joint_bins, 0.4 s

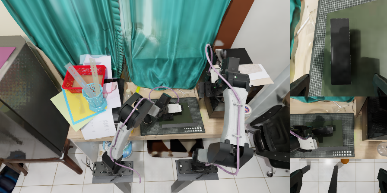R joints -13 75 91 -79 -7 -12, 276 -265 436, 47 1 -88, 1 -100 -1, 90. L joints -41 127 65 14 6 48, 374 -123 111, 44 -51 -74, -89 -12 -44, 75. Camera -198 49 1098, 57 -1 -82, -3 -100 -1

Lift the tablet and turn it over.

128 128 128 128 128 128 255 126 148 145 132 127 127 212
